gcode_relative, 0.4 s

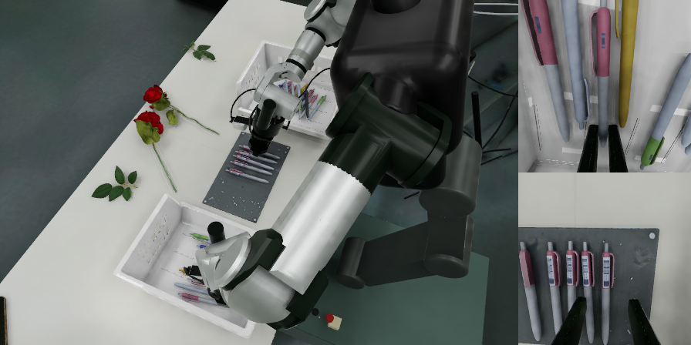R 293 -88 35, 20 -1 -98, -3 -100 0, 46. L 200 368 18, 0 0 -100, 12 -99 0, 9. Camera 38 609 1007, 19 -52 -84, -94 -35 0

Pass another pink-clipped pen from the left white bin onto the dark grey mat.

T1 G91 G1 X0.0 Y0.0 Z0.0 A0.0 B0.0 C0.0 S46.0
T2 G91 G1 X-0.5 Y-0.9 Z4.9 A0.1 B-0.3 C-0.5 S0.0
